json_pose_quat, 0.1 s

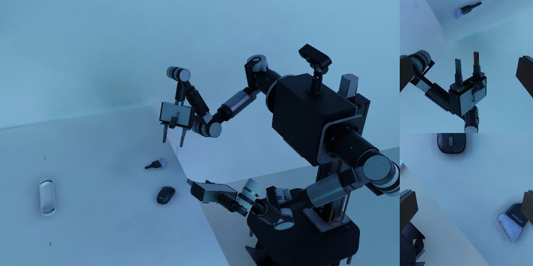R 640 -188 174, 32 31 -90, 69 -72 0, 74. L 647 103 177, 8 -95 -31, 93 -5 38, 74. Base. Camera 1145 1241 1255, -33 -75 -56, -91 41 0
{"right": {"position": [0.640, -0.188, 0.174], "rotation": [0.085, -0.904, -0.363, -0.210], "gripper": 0.074}, "left": {"position": [0.647, 0.103, 0.177], "rotation": [0.503, 0.658, 0.474, -0.300], "gripper": 0.074}, "base": [0.000, 0.000, 0.000]}

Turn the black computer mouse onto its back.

{"right": {"rotation": [0.085, -0.903, -0.363, -0.211]}, "left": {"rotation": [0.503, 0.658, 0.473, -0.301]}, "base": [0.006, 0.009, 0.002]}
